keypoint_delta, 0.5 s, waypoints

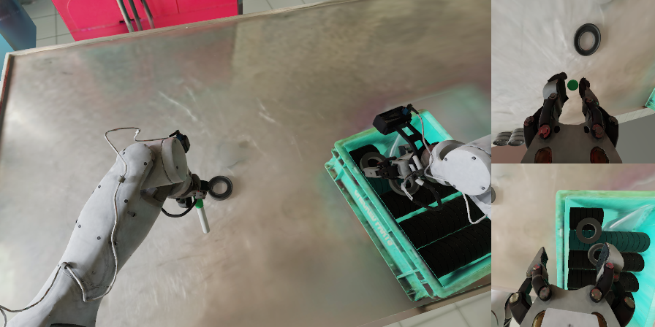R 325 609 348, -22 85 48, 91 0 42, 97. L -121 675 297, 14 97 21, 97 -17 14, 21. Camera 791, 0 87 50, 100 0 0

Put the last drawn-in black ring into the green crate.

R411515500493501491500501506 L438524470491507440536498434
